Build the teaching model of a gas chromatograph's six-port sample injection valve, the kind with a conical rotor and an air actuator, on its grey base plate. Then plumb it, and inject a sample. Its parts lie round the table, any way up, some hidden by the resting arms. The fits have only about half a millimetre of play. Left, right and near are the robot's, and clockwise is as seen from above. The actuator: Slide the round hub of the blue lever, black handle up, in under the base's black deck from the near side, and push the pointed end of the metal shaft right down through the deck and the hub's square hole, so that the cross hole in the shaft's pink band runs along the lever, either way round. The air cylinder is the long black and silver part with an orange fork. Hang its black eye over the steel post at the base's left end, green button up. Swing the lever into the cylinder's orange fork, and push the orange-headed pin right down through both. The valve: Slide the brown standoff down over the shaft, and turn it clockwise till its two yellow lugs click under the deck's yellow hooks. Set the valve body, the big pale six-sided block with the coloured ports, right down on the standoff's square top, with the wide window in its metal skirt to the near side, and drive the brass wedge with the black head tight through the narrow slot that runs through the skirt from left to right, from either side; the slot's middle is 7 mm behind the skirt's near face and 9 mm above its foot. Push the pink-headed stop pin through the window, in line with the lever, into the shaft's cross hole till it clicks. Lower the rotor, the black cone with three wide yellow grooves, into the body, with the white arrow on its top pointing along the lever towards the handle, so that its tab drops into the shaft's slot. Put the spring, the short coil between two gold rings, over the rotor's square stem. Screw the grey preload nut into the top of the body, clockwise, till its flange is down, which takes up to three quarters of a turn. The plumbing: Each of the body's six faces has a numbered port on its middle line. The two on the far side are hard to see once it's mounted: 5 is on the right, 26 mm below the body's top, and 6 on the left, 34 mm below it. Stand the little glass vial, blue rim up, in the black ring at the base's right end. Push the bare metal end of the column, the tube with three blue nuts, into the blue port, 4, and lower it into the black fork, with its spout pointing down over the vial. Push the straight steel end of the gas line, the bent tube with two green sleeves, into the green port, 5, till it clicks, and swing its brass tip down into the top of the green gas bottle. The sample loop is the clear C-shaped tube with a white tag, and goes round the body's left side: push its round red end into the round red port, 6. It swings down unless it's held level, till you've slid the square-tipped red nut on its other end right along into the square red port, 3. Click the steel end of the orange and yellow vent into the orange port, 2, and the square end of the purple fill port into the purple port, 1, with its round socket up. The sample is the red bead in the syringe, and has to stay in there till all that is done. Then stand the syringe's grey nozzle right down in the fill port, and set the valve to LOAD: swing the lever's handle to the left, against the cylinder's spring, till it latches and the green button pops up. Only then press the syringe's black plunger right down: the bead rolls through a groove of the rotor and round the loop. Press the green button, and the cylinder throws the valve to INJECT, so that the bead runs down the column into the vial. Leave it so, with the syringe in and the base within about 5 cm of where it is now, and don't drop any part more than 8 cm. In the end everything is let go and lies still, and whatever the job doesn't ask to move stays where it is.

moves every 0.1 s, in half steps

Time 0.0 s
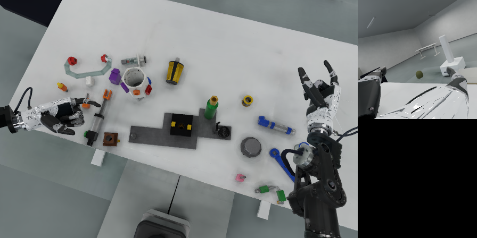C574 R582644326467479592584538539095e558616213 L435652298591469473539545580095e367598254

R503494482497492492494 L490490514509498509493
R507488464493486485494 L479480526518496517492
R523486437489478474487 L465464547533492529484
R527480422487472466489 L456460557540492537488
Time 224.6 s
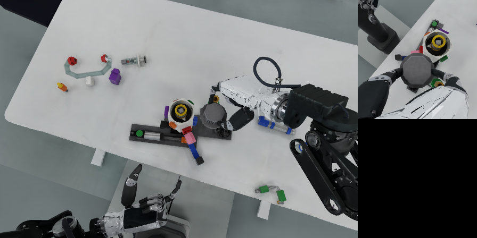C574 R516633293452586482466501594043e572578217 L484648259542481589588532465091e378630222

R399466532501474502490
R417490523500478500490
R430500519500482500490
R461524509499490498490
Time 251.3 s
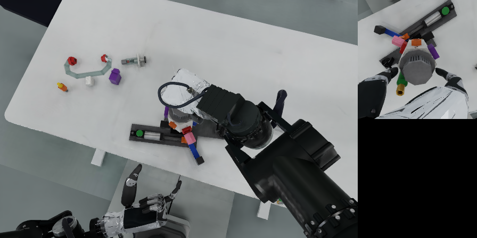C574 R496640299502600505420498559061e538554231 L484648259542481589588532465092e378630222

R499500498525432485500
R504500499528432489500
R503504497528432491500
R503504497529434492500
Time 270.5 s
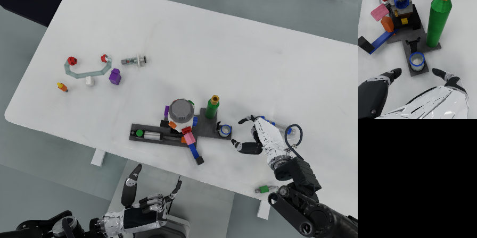C574 R537672291437573526541502591050e572586216 L484648259542481589588532465093e377629222

hold
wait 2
R519496506498498494500 L493504498518508511500
R537494511496498489500 L486508496539516521500
R564494523496498480500 L477516499554524530500
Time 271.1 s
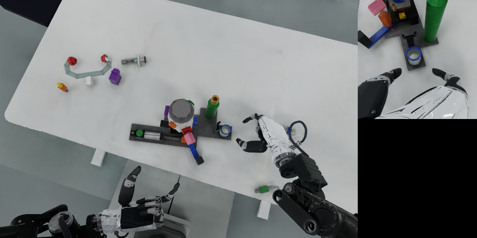C574 R542672292441577523539502592051e571584217 L482649258551470581582546466093e375627226

R576498525492496477500 L473518501564528535500
R579508529492498475500 L470520506569530536500
R573516529494498477500 L467520509567530537500
R558526523494496481500 L465522514569530536500
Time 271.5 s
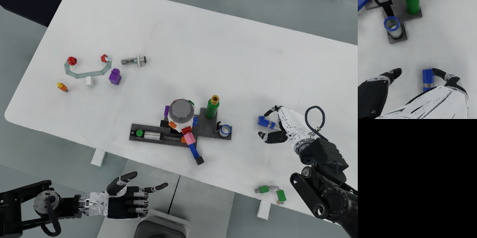C574 R556673297453586519538500593051e570583219 L478652257573455552562575478093e370620235

R547530516494496483500 L464524518571530535500
R533530510496498487500 L465526527569530536500
R523524507496498493500 L466524530566528533500
R509516503 L463520540570528534500
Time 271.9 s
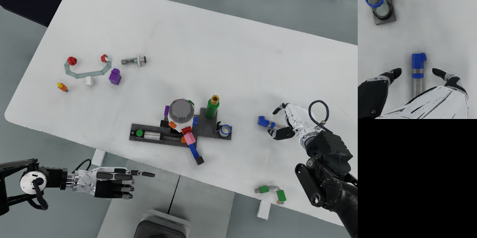C574 R565678300461591515536500593051e567587221 L471657260591460510539591509093e367611243

R502508499 L461520549573528535500
R497504497 L461514561572528533500
R497504499 L463510567570526532500
L464506575571524531500
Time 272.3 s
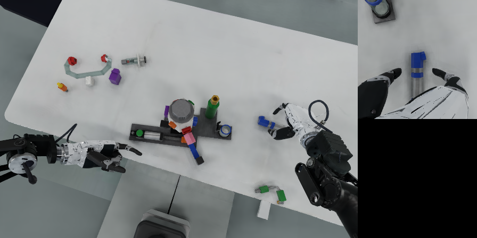C574 R565678300462591515536500593051e566588221 L462662272596492473522581554093e365601249

L467498578571524531500
L472486587573522530500
L476478592575522530500
L481466595575520528500
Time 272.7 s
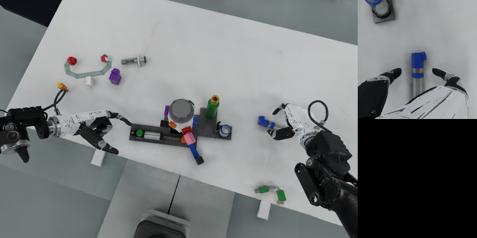C574 R565679300462591514536500593051e566588221 L456661290587532463519547586093e365595253

L486458597575520528500
L492446595575520528500
L495438594576520527500
L497432585575520528500
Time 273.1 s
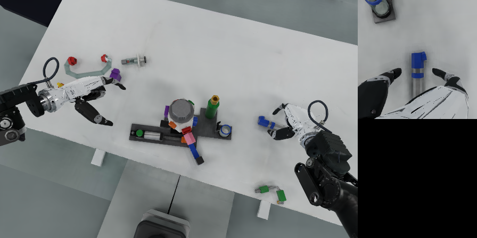C574 R565679300462591514536500593051e566588221 L453651309572566479529500596093e366590256

L499430578573518529500
L499430568571516531500
L497430560570516532500
L494436546566514533500
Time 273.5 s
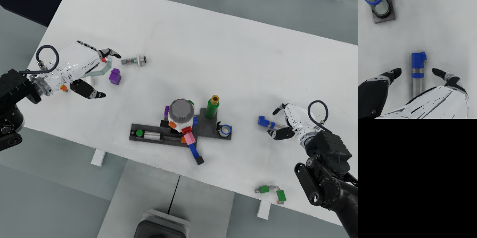C574 R565679300462591514536500593051e566588221 L452637323552585512545461581093e367587257

L492444539562512534500
L490460520551512534500
L484474508543510534500
L483488499533508531500
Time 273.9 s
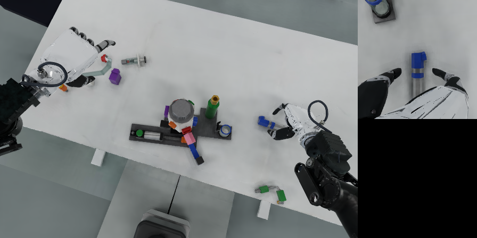C574 R565679300462591514536500593051e566588221 L450630327532586540563449559093e367585257

L486494496527506525500
L492498496513504513500
L497502497
hold
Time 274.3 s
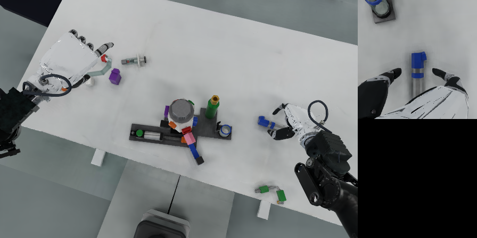C574 R565679300462591514536500593051e566589221 L448629327526584547568449553093e366584257

hold
hold
R494516502
R487532504
R482536504
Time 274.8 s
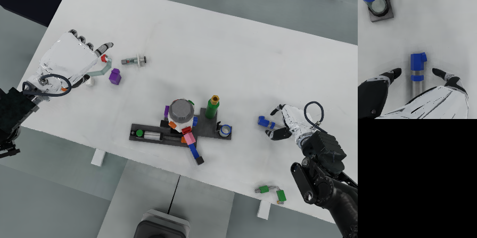C574 R564682300462591514536500593051e565591222 L448629327526584547568449553093e366584257

R483530506
R491516503
R494506500
R498504501500500500472
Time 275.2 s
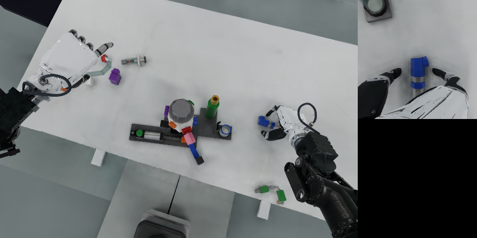C574 R562686301462591514536501593047e563595223 L448629327526584547568450553093e366584257

R497506503502500499472
R496504501500500500462
R498502501500500500477
R501500502500500500483
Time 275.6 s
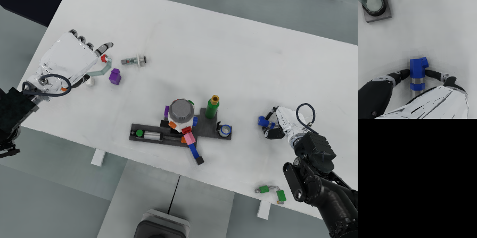C574 R562687301462591514536500593022e562596223 L448629327526584547568450553093e366584257

R501500502500500500483
R498500501500500500483
R498480501
R498460501
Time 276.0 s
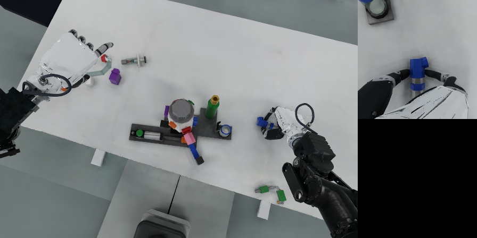C574 R561685300461591513535502593022e563594223 L448629327526584547568450553093e366584257

R508448506
R510452505
R508472504
R508486504
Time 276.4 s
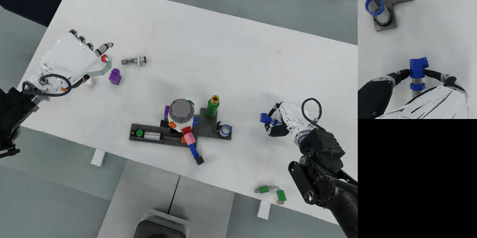C574 R561678301461591514536501593022e565588222 L448629327526584547568450553093e366584257

R504496501
R504498501
R505498503
R505498503
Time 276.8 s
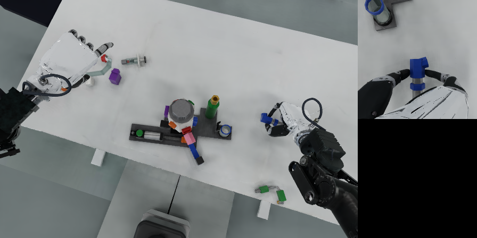C574 R561678301462591514536501593022e565587222 L448629327526584547568450553093e366584257

R503498501
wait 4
L509504489489500491500
L517508475475500481500
L529510461461498471500
